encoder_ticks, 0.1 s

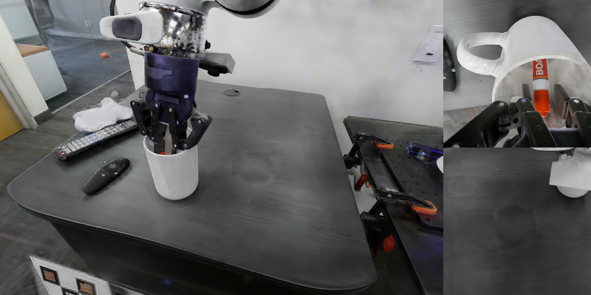R joints 9 29 5 -110 20 144 -81, 632 190 98, 7 26 -96, -98 22 -1, 31. Camera 491 445 342, 15 -77 -62, -98 -21 3
2153,2377,2099,801,2275,3683,1123,31

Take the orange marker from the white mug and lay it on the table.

2153,2377,2099,800,2275,3683,1123,29
